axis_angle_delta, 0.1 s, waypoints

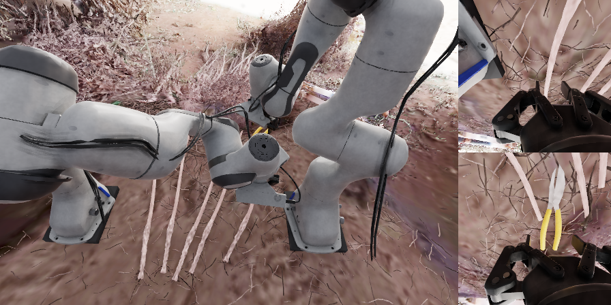R 363 -238 48, 13 -10 -99, 61 79 0, 83. L 73 -202 55, 34 -4 -94, 12 99 0, 48. Camera -406 -126 773, 65 3 -76, 3 -100 0

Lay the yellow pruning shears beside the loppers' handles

right position: -0.1 0.6 -1.0; rotation: 0.49 0.83 -0.27 0.9; gripper: 8.2
left position: 0.3 -0.5 -0.7; rotation: -0.24 0.00 -0.97 1.6; gripper: 4.7
